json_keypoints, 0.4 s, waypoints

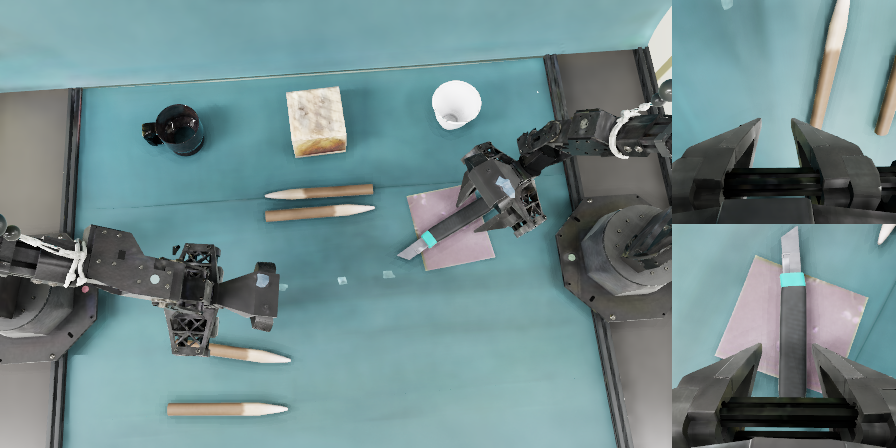R 86 -237 36, -26 50 -83, 88 47 1, 45. L -43 183 79, 0 -2 -100, -99 11 0, 28. Camera -184 -9 965, 28 -1 -96, -7 -100 -1
{"right": {"points": [116.8, -297.5, 134.9, 57.0, -252.6, 35.5, 114.7, -222.1, 36.0]}, "left": {"points": [-42.7, 185.1, 198.9, -66.7, 185.6, 79.0, -19.2, 180.1, 79.0]}}

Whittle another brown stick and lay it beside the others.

{"right": {"points": [123.8, -301.5, 146.4, 63.9, -255.3, 47.6, 122.3, -224.3, 48.8]}, "left": {"points": [-89.9, 214.9, 172.5, -114.6, 219.0, 52.6, -66.3, 210.0, 52.4]}}
